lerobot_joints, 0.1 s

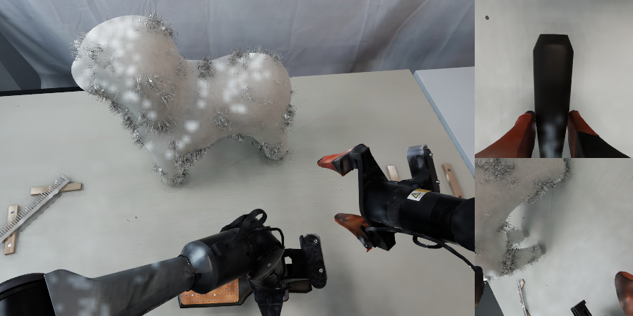R joints -2 51 -35 38 45 40, 238 -214 218, 63 39 -67, -60 -31 -74, 99. L joints -59 116 -80 -13 47 38, 143 -109 61, -2 -24 -97, -99 12 -1, 23. Camera 1 0 701, 55 -11 -83, -14 -99 3
{"right_j1.pos": -2.3, "right_j2.pos": 51.2, "right_j3.pos": -35.1, "right_j4.pos": 37.7, "right_j5.pos": 45.0, "right_j6.pos": 39.8, "right_grip.pos": 99, "left_j1.pos": -58.7, "left_j2.pos": 115.6, "left_j3.pos": -79.5, "left_j4.pos": -12.6, "left_j5.pos": 47.0, "left_j6.pos": 37.7, "left_grip.pos": 23}

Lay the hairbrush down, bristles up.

{"right_j1.pos": -2.5, "right_j2.pos": 51.2, "right_j3.pos": -35.2, "right_j4.pos": 38.3, "right_j5.pos": 45.5, "right_j6.pos": 39.0, "right_grip.pos": 100, "left_j1.pos": -59.1, "left_j2.pos": 116.8, "left_j3.pos": -78.9, "left_j4.pos": -12.1, "left_j5.pos": 45.5, "left_j6.pos": 37.8, "left_grip.pos": 0}
